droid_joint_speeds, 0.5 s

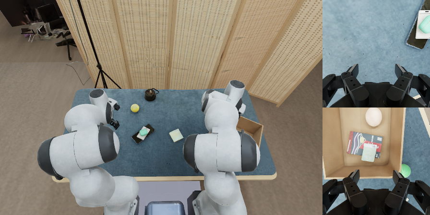R joints -83 -23 72 -142 24 129 44, 433 -341 197, -7 -4 -100, -88 48 4, 71. L joints 6 -4 8 -150 1 145 -5, 419 352 145, -1 0 -100, -46 -89 0, 78. Camera -136 39 1189, 56 -1 -83, 1 -100 2

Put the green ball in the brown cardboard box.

[0.31, -0.17, 0.04, -0.05, -0.03, -0.14, -0.10, 0.17, 0.00, 0.00, 0.00, 0.00, 0.00, 0.00, 0.00, 0.09]
